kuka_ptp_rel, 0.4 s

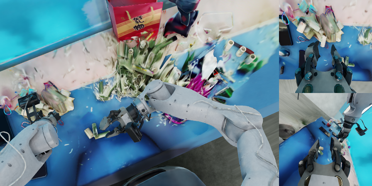R joints -38 -62 18 -70 -101 -30 -53, 364 69 157, -18 98 -6, 79 18 58, 37. L joints -18 -48 42 -96 -40 36 -10, 517 246 113, 50 0 -87, 0 -100 0, 36. Camera 226 -12 1148, 22 -10 -97, -40 -91 0

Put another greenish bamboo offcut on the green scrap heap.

R: PTP_REL {A1 5.39, A2 -3.66, A3 -4.36, A4 1.29, A5 -6.42, A6 -2.98, A7 0.92}
R: GRIP(35.9)
L: GRIP(37.0)
